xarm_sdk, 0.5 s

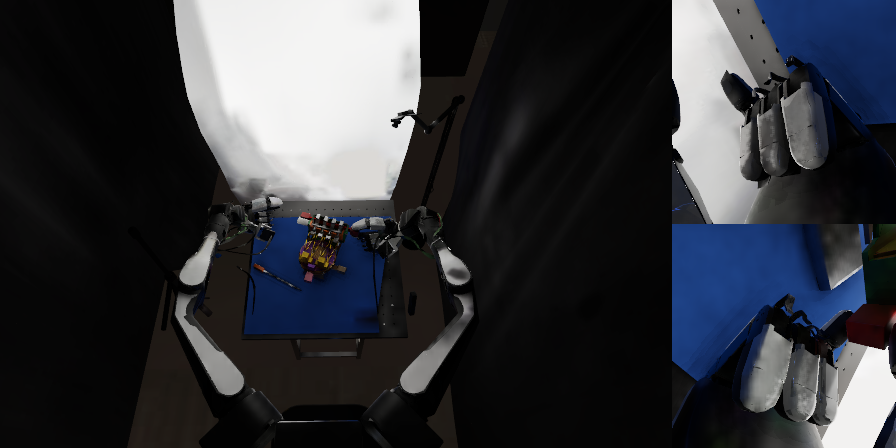R 536 -90 81, 57 82 0, 6 -4 100, 24, tips 47 99 66, 49 48 71, 27 75 4, 40 74 -11, 54 71 -26. L 638 169 79, 80 -60 6, 28 27 -92, 36, tips 29 -106 73, 29 -47 75, 13 -73 13, 26 -76 -3, 41 -77 -14. Camera -139 -24 1206, 53 0 -85, 0 -100 0
right.set_servo_cartesian([536.3, -89.8, 81.3, 90.1, -4.1, 145.0])
right.set_gripper_position(210)
right.move_thumb(46.8, 98.7, 65.8)
right.move_index(49.1, 47.9, 71.4)
right.move_middle(27.2, 74.8, 3.5)
right.move_ring(40.2, 74.4, -10.9)
right.move_little(53.9, 71.0, -25.8)
left.set_servo_cartesian([637.9, 168.5, 78.9, -86.0, 22.5, -125.4])
left.set_gripper_position(322)
left.move_thumb(28.7, -106.5, 72.7)
left.move_index(28.7, -46.7, 75.2)
left.move_middle(13.3, -72.9, 13.5)
left.move_ring(26.3, -76.2, -2.5)
left.move_little(41.4, -76.9, -14.5)

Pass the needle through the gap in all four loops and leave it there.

right.set_servo_cartesian([537.5, -84.1, 81.2, 90.2, -3.6, 144.7])
right.set_gripper_position(0)
left.set_servo_cartesian([635.8, 202.8, 92.5, -80.8, 42.0, -130.3])
left.set_gripper_position(299)
left.move_thumb(28.9, -105.7, 72.6)
left.move_index(28.6, -47.4, 75.0)
left.move_middle(13.2, -72.9, 13.4)
